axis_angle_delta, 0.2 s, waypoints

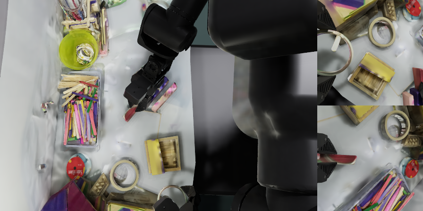R 253 -3 52, 27 40 -87, 83 -57 0, 16. L 125 285 107, 24 -24 -94, -71 -70 0, 86. Camera 171 161 1131, 1 -15 -99, -100 -5 0

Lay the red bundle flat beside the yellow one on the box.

right position: 1.8 2.1 3.1; rotation: 0.71 -0.69 -0.14 0.8; gripper: 0.3
left gripper: 7.2
